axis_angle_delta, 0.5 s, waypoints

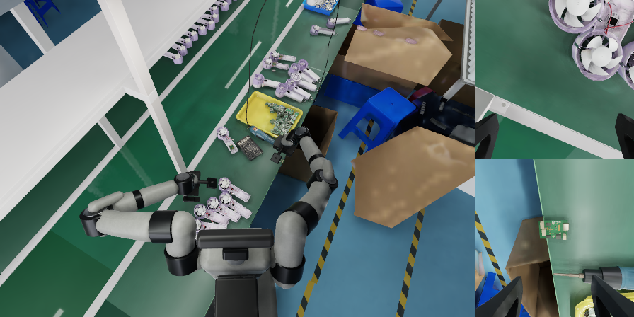R 546 -249 87, 10 -5 -99, 57 82 2, 52. L 312 187 153, 3 1 -100, -100 -1 -3, 89. Camera -134 -6 1245, 49 -1 -87, -2 -100 0

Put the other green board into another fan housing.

right position: -0.6 -0.3 -7.4; rotation: -0.41 0.80 0.45 0.8; gripper: 5.8
left gripper: 8.9
